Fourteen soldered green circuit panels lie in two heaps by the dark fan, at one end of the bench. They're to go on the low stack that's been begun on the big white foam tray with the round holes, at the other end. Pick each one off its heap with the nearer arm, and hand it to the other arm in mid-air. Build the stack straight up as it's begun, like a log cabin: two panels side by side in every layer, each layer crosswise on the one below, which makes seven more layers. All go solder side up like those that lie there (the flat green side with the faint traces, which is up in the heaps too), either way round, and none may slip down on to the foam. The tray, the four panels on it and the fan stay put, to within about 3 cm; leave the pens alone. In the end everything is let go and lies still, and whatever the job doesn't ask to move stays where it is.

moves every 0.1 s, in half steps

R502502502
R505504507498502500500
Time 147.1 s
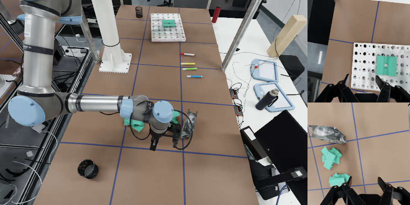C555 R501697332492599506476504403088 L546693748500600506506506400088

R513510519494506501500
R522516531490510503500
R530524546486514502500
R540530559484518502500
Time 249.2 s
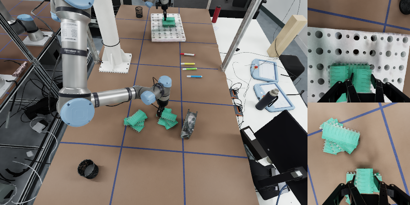C555 R514741399498600493538507592065 L535732711510599507496493600060

R497510504 L494508501
R497508504 L494508501
R499508504 L496506501
R499508504 L498506500
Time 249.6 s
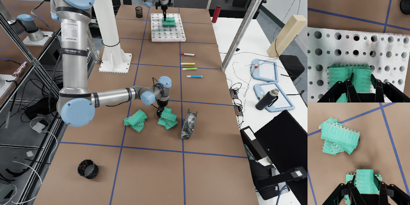C555 R514742400498600493538507592065 L534733711510599507496493600060

R498508502 L498508500
R500508502 L500508500
R500508502 L500508500
R501508504 L500508500
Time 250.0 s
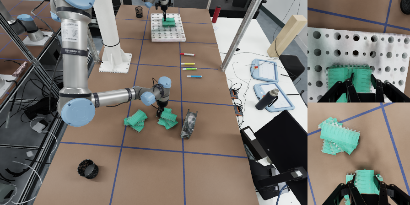C555 R514743399498600493538507592065 L534734712509599508496493600060

R501508504 L502506498
R501508504 L502506498
R501508504 L502506498
R501506504 L502506498
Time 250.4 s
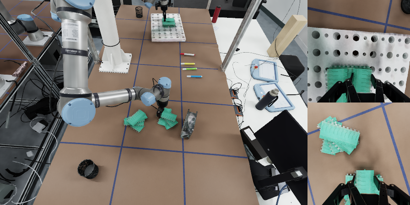C555 R514744399498600493538507592065 L534735712509599508496493600060

R501506504 L502504498
R501504504 L502502498
R501502504
hold
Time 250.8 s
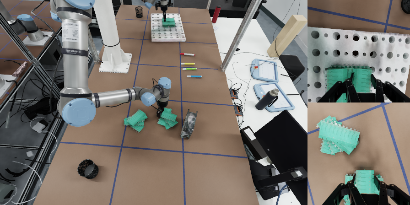C555 R514745400498600493538507592065 L534735712509599508496493600060

hold
hold
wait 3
R500498500 L500500500500500500514
L500500500500500500511
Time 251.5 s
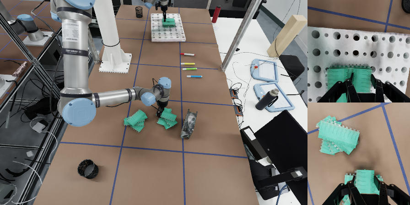C555 R514745400498600493538507592065 L534735711510599507496493600060

L500500500500500500511
L500500500500500500511
R500498500500500500493 L500500500500500500508
R500498500500500500493
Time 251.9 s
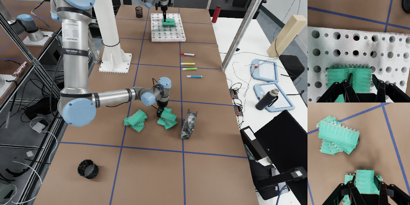C555 R514744400498600493537507592065 L534735711510599507496493600071

R500484500500500500493 L500486500
R500470500 L500472500
R501444520500490500466 L499446478500510500509
R501420540500482500466 L496422458500518500509
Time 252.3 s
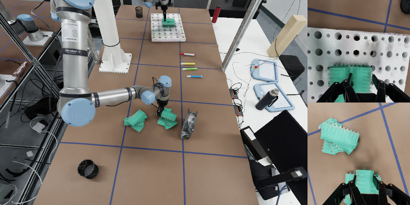C555 R514741401498600493536507593060 L534732710510599507497493600071

R504404578500466500466 L493406418500532502517
R506392610498454498490 L491396386500542502517
R508386636498444498490 L490392360502550502510
R507412612498454498490 L491416386502540502508
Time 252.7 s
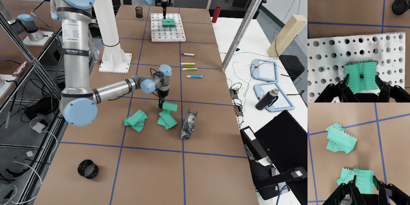C555 R515729412499600493520508598060 L534721699510599506512493599087

R506412620498452498490 L489416374502544502500
R507410626498450498490 L491414368502546502500
R509400642498444498490 L489406354502550500500
R507420614498456498490 L490424382502540500500
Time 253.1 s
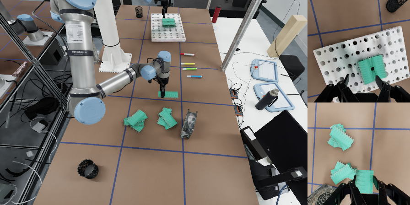C555 R516718427501600492500508600060 L533710683511599505531492595087

R506416622500452498490 L489420374502542500500
R507412626500450498490 L489416368502546500500
R509402642500444498490 L489406354502550502500
R508392654498440498490 L489398340502556502500
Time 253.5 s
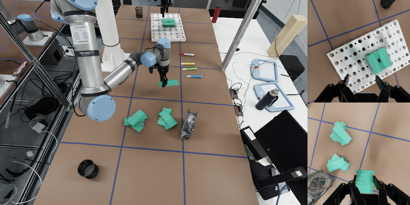C555 R517707442504600492479509597060 L532700667512599504548491587087

R506416622498452498490 L490420376502544502500
R506412624498450498490 L489418372502544500500
R507410628500448498490 L489416368502546500500
R509400642500444498490 L489406354502550500500
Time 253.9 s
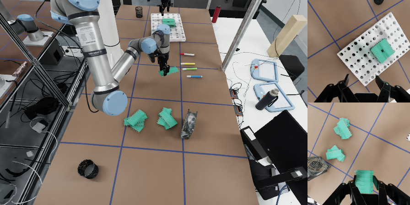C555 R518696458506600492459510591060 L531690651512599502564491576087

R509392656500440498490 L489398340502554500500
R506416622500452498490 L490420376502544500500
R507414626500450498490 L489418372502544500500
R507410630500448498490 L489416368502546500500
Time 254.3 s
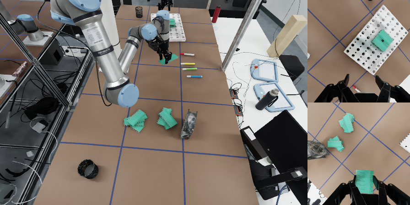C555 R519685474508599494440510579060 L530680634512599501578490562087

R509400644500444498490 L489406354502550500500
R505420616500456498490 L490424382502542500500
R506416622500452498490 L490420376502544500500
R507412628500450498490 L489416370502546498500
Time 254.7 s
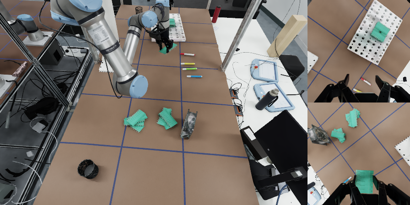C555 R520674490510599496425510565060 L529670618512599499588490546087

R509402642500444498490 L489408354502550498500
R509394656500440498490 L487398340502554498500
R506416622500452498490 L490420376502544498500
R507414626500452498490 L489418372502544500500
